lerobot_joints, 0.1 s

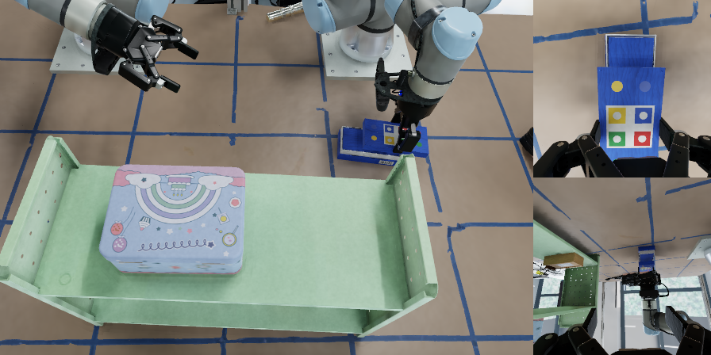R joints 74 -115 147 -126 -23 93, 354 -77 255, 27 87 -40, -95 30 0, 88. L joints -67 -83 -140 -47 91 118, 363 379 70, 0 0 -100, -99 11 0, 76. Camera 889 38 807, -49 5 -87, 1 100 5
{"right_j1.pos": 74.3, "right_j2.pos": -114.7, "right_j3.pos": 147.2, "right_j4.pos": -126.0, "right_j5.pos": -23.4, "right_j6.pos": 93.3, "right_grip.pos": 100, "left_j1.pos": -67.5, "left_j2.pos": -82.9, "left_j3.pos": -139.5, "left_j4.pos": -47.1, "left_j5.pos": 90.7, "left_j6.pos": 118.3, "left_grip.pos": 87}

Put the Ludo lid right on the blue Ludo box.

{"right_j1.pos": 74.3, "right_j2.pos": -114.8, "right_j3.pos": 147.2, "right_j4.pos": -126.0, "right_j5.pos": -23.4, "right_j6.pos": 93.2, "right_grip.pos": 100, "left_j1.pos": -67.8, "left_j2.pos": -82.7, "left_j3.pos": -140.0, "left_j4.pos": -46.5, "left_j5.pos": 90.8, "left_j6.pos": 118.0, "left_grip.pos": 40}
